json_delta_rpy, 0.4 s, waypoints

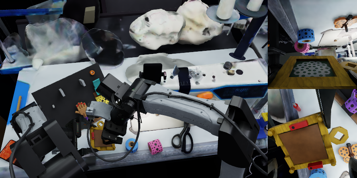R 229 154 141, 0 45 -89, 97 -22 -11, 89. L 215 209 112, 8 -78 -62, 99 2 10, 82. Camera -95 109 820, 58 -7 -81, -13 -99 0

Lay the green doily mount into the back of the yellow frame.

{"right": {"position": {"x": 1.6, "y": 1.9, "z": 12.7}, "rotation": {"roll": -3.4, "pitch": 10.1, "yaw": -20.1}, "grip": 0.92}, "left": {"position": {"x": -0.3, "y": -0.2, "z": 0.2}, "rotation": {"roll": -0.1, "pitch": 0.1, "yaw": 0.0}, "grip": 0.69}}
